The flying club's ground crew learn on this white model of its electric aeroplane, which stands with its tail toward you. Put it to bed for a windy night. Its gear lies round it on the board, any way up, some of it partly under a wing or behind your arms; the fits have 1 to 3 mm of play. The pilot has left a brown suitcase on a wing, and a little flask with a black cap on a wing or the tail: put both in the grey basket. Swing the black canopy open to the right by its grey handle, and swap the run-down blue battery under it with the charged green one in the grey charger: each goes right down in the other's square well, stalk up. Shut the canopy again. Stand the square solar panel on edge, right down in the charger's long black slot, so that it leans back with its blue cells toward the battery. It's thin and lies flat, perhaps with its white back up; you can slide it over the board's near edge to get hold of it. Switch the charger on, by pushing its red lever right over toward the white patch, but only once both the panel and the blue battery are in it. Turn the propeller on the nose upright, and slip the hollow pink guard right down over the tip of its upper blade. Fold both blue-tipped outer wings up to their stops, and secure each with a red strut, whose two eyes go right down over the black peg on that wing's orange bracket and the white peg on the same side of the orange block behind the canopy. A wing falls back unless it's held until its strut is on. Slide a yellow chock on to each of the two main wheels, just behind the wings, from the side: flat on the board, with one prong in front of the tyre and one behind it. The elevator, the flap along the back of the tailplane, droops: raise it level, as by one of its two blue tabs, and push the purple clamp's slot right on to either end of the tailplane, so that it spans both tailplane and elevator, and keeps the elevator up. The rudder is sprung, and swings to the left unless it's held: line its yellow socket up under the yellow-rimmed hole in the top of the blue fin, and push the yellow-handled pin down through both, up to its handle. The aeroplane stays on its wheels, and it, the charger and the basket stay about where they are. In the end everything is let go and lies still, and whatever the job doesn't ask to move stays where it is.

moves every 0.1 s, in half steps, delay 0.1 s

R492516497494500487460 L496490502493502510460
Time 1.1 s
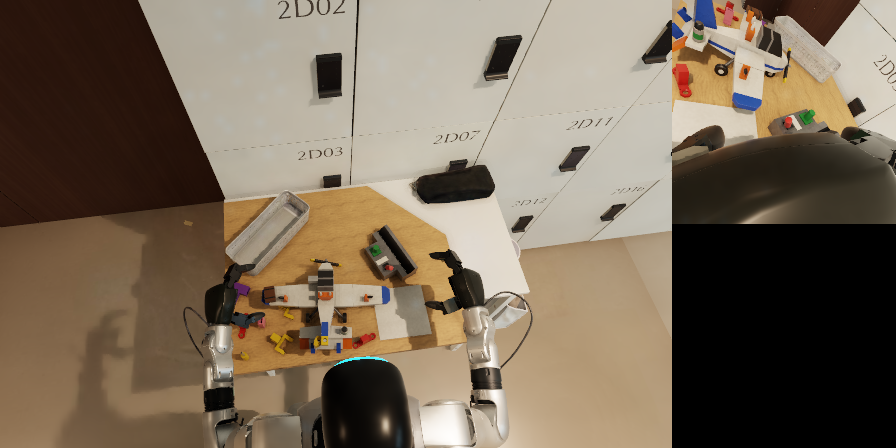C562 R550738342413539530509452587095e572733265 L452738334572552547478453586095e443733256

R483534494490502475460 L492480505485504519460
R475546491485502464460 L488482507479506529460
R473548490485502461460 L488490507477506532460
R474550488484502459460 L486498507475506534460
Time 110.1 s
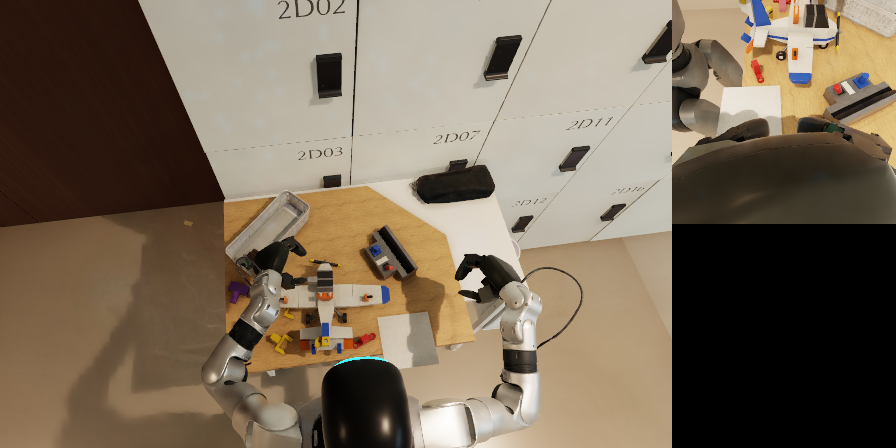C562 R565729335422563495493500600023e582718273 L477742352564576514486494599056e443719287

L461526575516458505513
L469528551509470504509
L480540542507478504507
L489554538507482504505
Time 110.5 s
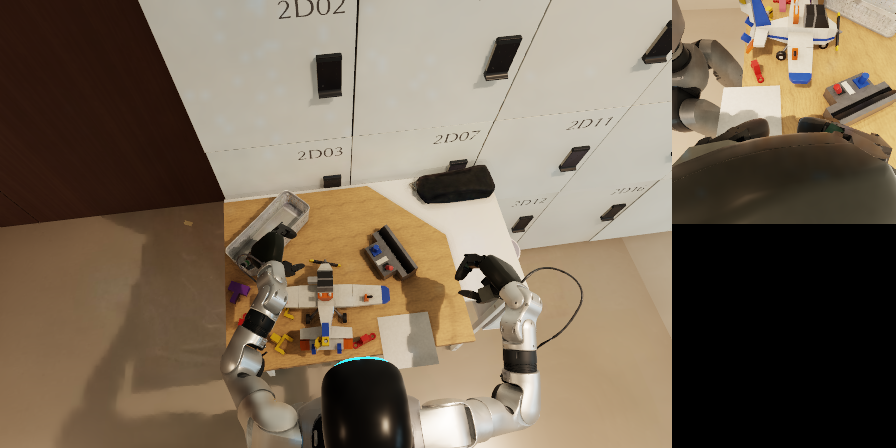C562 R565729335422563495493500600023e582718273 L472745363558575532466486593067e451721292

L498548529505488503505
L503542521502494504505
L513538520
L526520515
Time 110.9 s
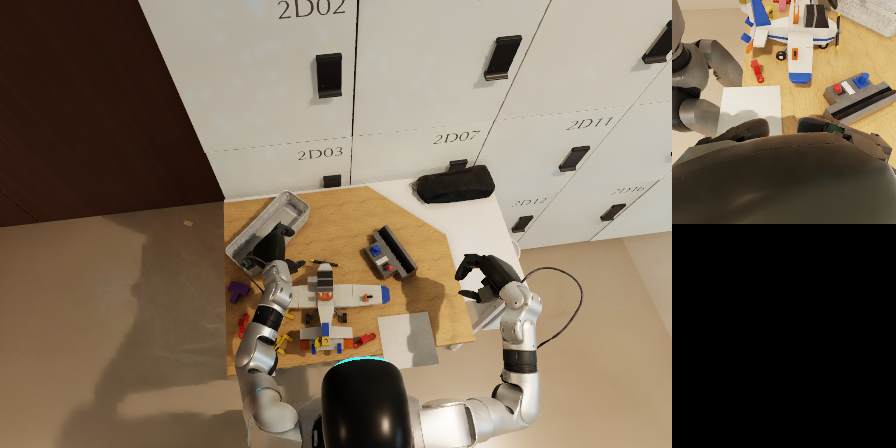C562 R565729335422563495493500600023e582718273 L473753369555574538460483590068e456722294

L520502506
L525482502
L531472501
L539468502
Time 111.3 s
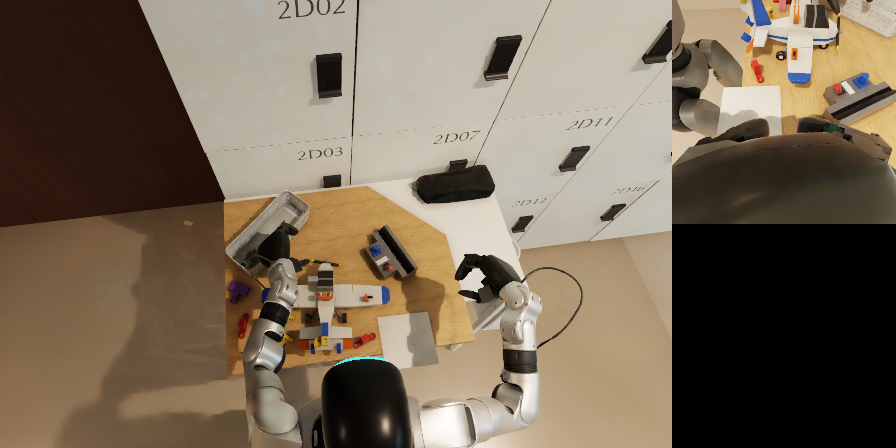C562 R565729335422563495493500600023e582718273 L474754370553575539458484589069e460722296

L545468501503506499500
L540478500
L537488498
L534494498
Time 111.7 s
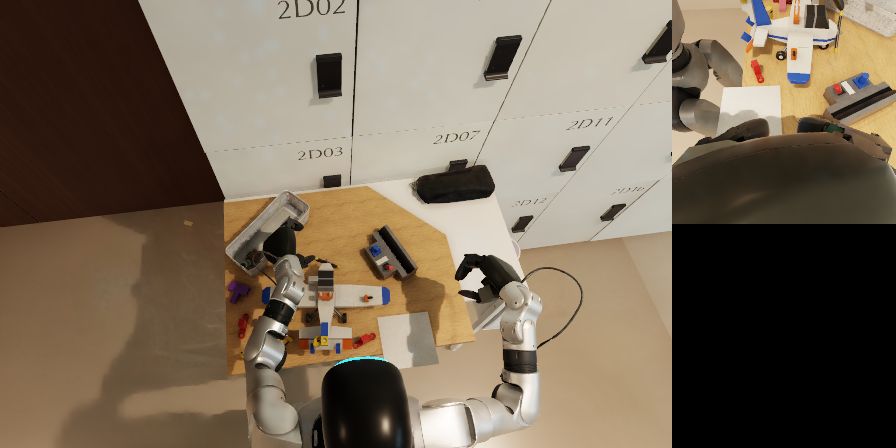C562 R565729335422563495493500600023e582718273 L478749370553575540458482589069e461721297

L534496498
L530498498
L525500497
L521502497498506499500
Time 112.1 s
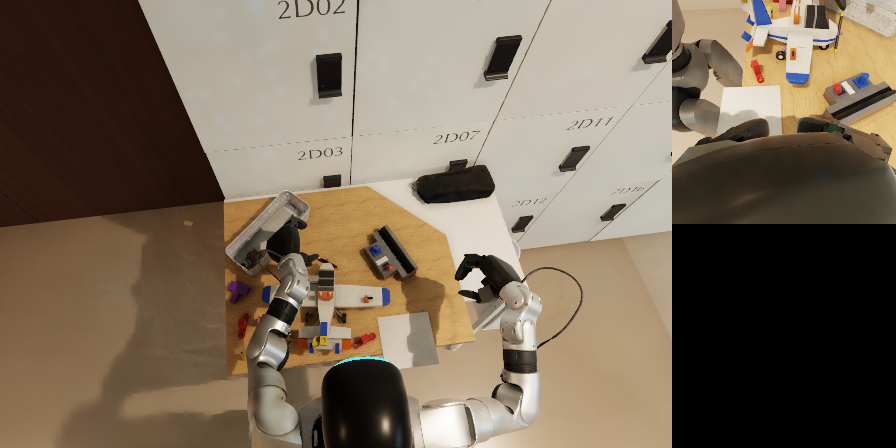C562 R565729335422563495493500600023e582718273 L480748371552575540458482589069e462720297

L519502496498506499500
L519504496
L519504496
L515506495
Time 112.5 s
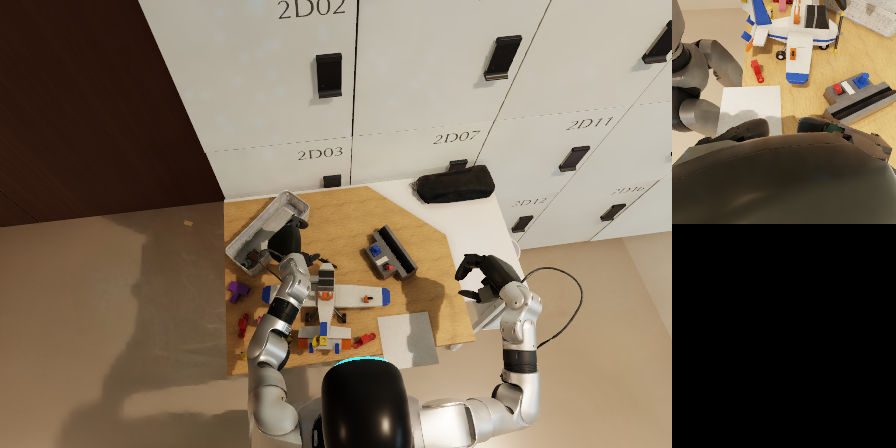C562 R565729335422563495493500600023e582718273 L481747371553575540459481589069e462720297

L509506497
L494500501
L493500500
L493500500
L493500500
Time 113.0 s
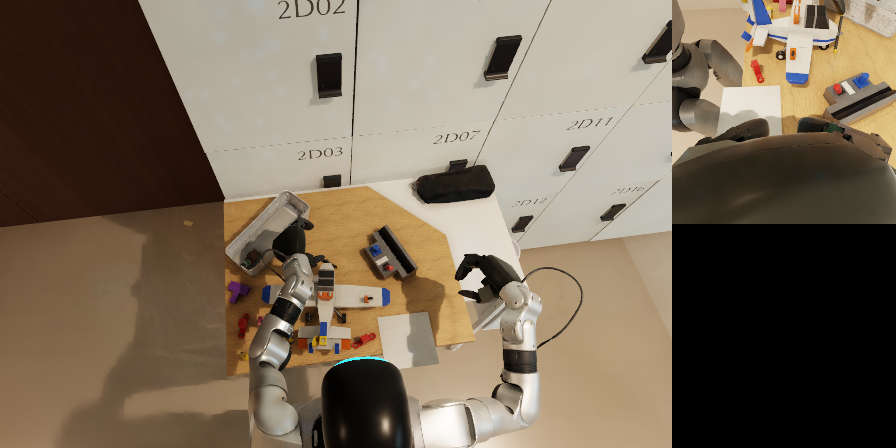C562 R565729335422563495493500600023e582718273 L484748370555575538461483590069e463721298

L496500499
hold
hold
hold
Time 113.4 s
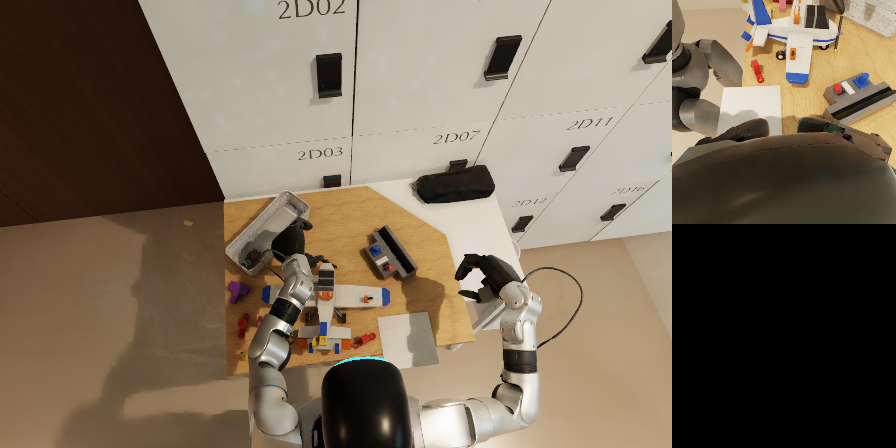C562 R565729335422563495493500600023e582718273 L483748370554575538460483590069e462721297

hold
L495488497
L493478493
L476484496
L466498504
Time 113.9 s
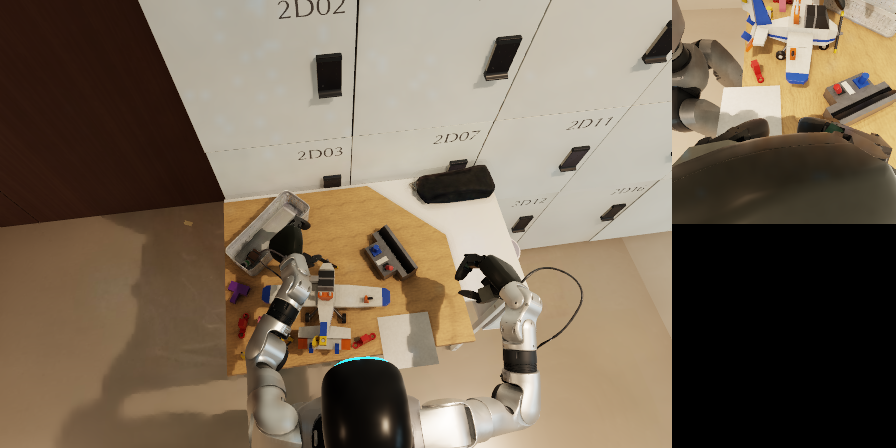C562 R565729335422563495493500600023e582718273 L482746370554575539460482590069e461720297

L467522510
L478538512
L495548511
L502548511
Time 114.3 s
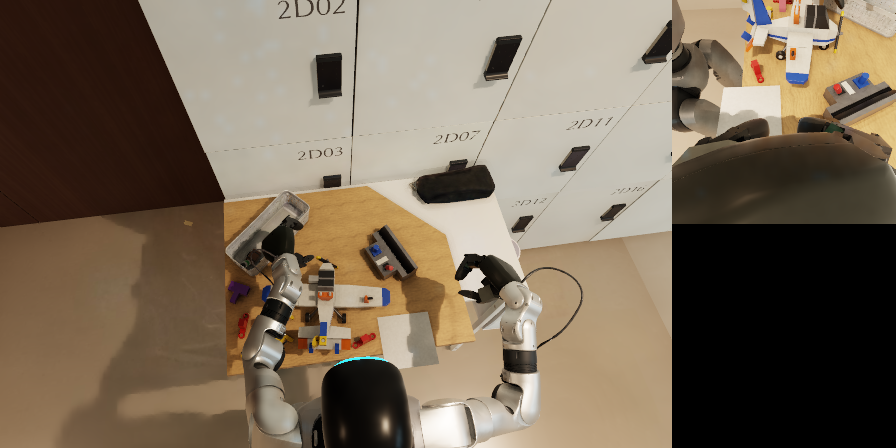C562 R565729335422563495493500600023e582718273 L477750371554575538460483590069e460720297

L505530508
L509510508
L516498505
L523490505
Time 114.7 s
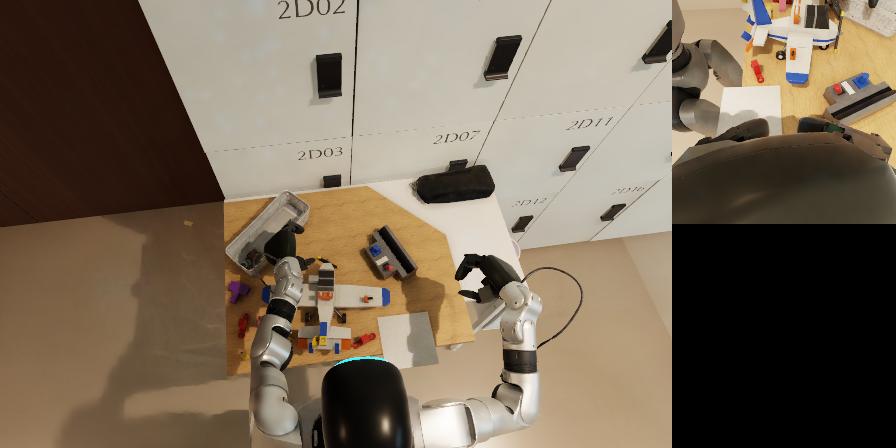C562 R565729335422563495493500600023e582718273 L478755372555575538460484590069e464721298

L519484503
L519478503
L522476503
L524476504
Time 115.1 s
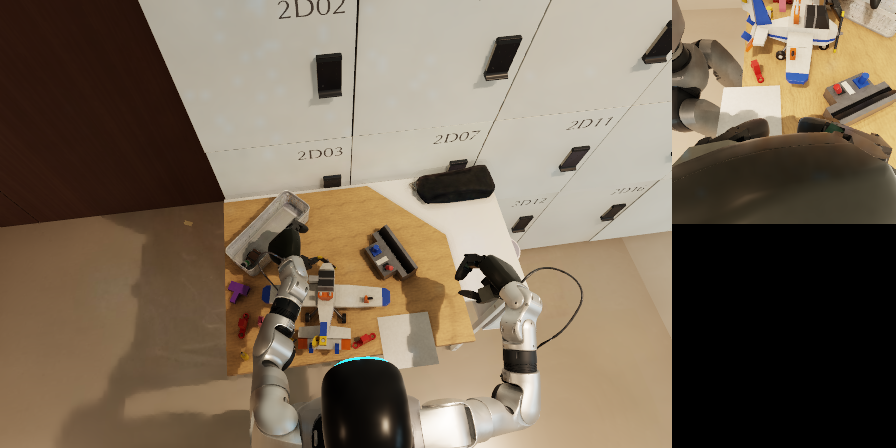C562 R565729335422563495493500600023e582718273 L480754372554575538459484590069e465720298

L526478505
L521482504
L515488503
L511490502
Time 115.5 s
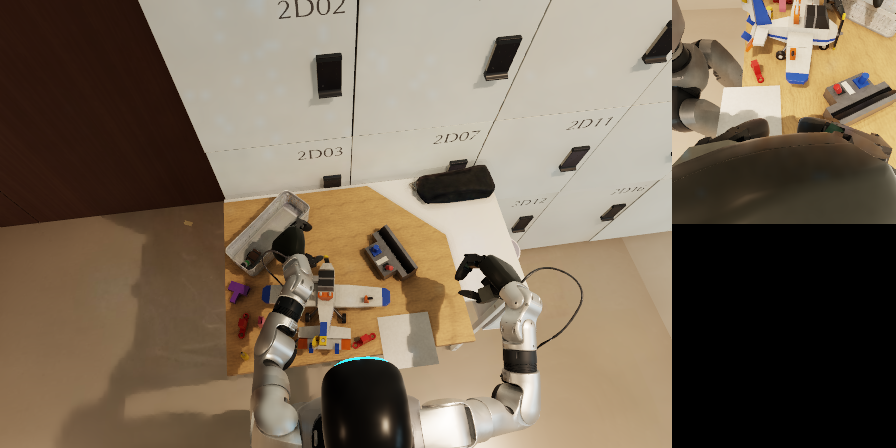C562 R565729335422563495493500600023e582718273 L483752372554575538459484590069e466720299

L508492503
L508494503
L506494502
L506494502
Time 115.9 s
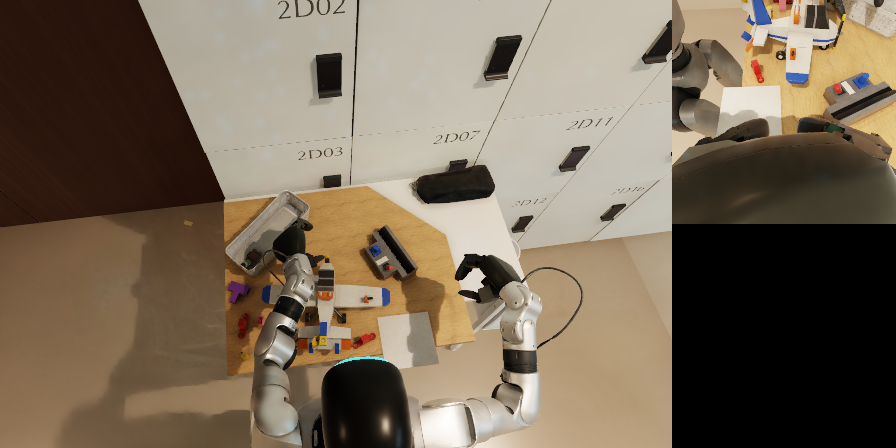C562 R565729335422563495493500600023e582718273 L483752372554575538460483590069e466720299

L503496502
L502498501
hold
hold
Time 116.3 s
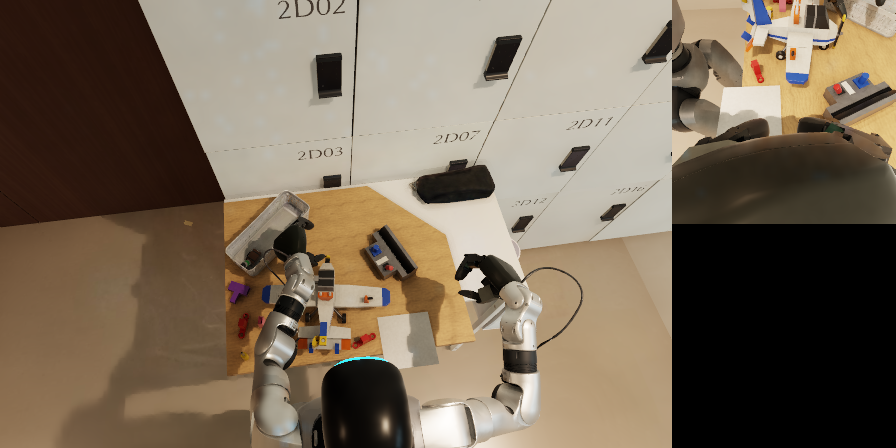C562 R565729335422563495493500600023e582718273 L484751372554575539460482590069e466720299

hold
L491484496
L480468494
L473458483503510507500
L471462471503518514500
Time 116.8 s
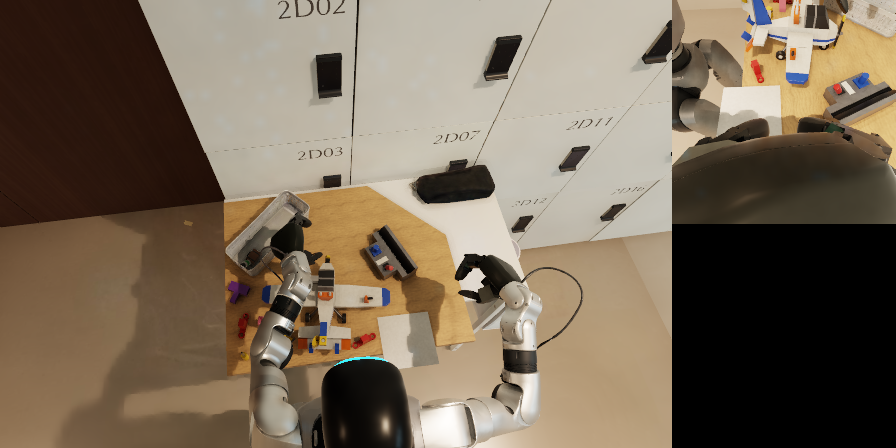C562 R565729335422563495493500600023e582718273 L482747372554575539461481590069e462719298

L474478466509530520462
L481490466511534524462
L483502467511538524471
L485502469512538522486
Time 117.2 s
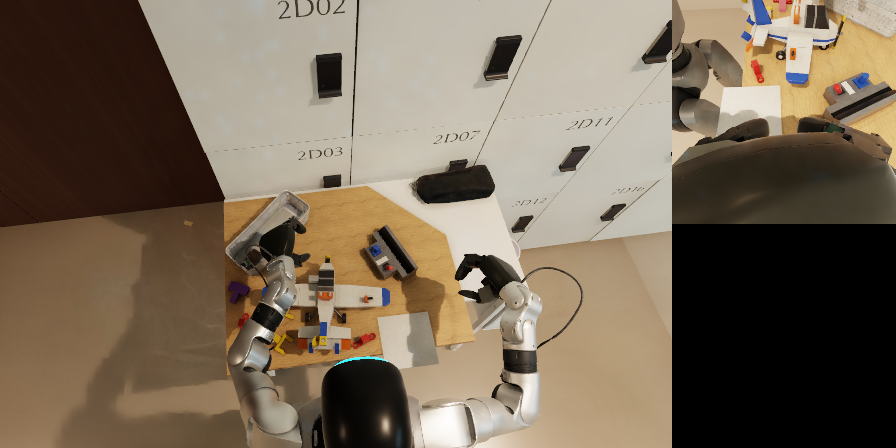C562 R565729335422563495493500600023e582718273 L477744366550580533480474594044e452720294

L482504469512538522495
L481502471512538522500
L481502471514538523500
L479502470514538523500
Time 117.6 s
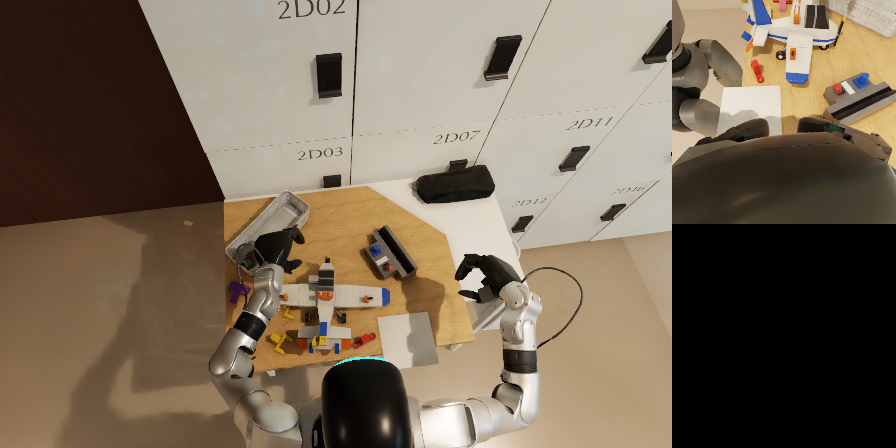C562 R565729335422563495493500600023e582718273 L474745361545585527507467594036e445718289

L477504469512538522500
L476502470512538522500
L474504471512536522500
L471506471512534522500
